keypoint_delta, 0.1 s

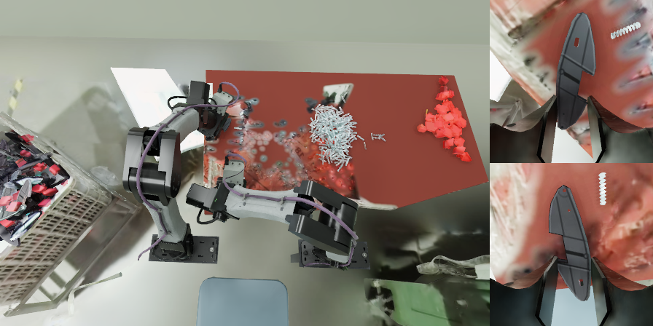R -47 833 200, 8 85 51, 99 -3 -11, 36. L -118 827 449, 28 88 39, 82 -1 -57, 33. Camera 854, -1 93 37, 100 1 0

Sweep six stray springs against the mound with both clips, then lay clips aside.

R494503504534488512463491520 L500505510478494526534494488
